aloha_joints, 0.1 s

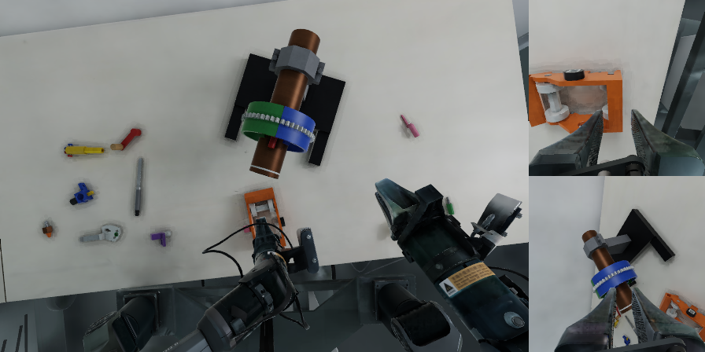R joints 23 58 -51 2 41 90, 271 -194 294, 69 27 -67, -62 -25 -75, 19. L joints -66 109 -70 -1 57 16, 143 -14 79, -1 0 -100, -98 -17 0, 33. Camera 296 -17 696, 2 1 -100, -5 -100 -1
[-1.159, 1.894, -1.220, -0.025, 0.991, 0.284, 0.34, 0.398, 1.017, -0.884, 0.028, 0.711, 1.562, 0.19]

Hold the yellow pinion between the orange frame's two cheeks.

[-1.159, 1.881, -1.247, -0.019, 1.022, 0.282, 0.34, 0.398, 1.017, -0.884, 0.028, 0.711, 1.562, 0.18]
